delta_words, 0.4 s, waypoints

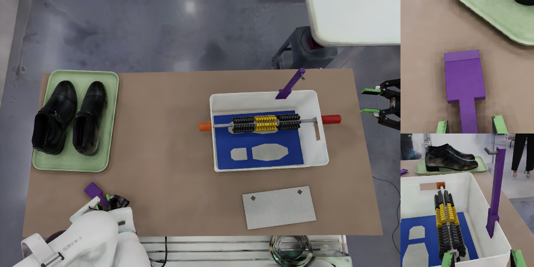R 457 623 241, -97 19 16, 15 -8 98, 50. L -311 828 -37, -52 72 46, 66 0 75, 36. Camera 847, 0 97 23, 100 0 0

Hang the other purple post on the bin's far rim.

R right 0 tipleft 1 close 1 L left 1 near 1 tipaway 0 close 36
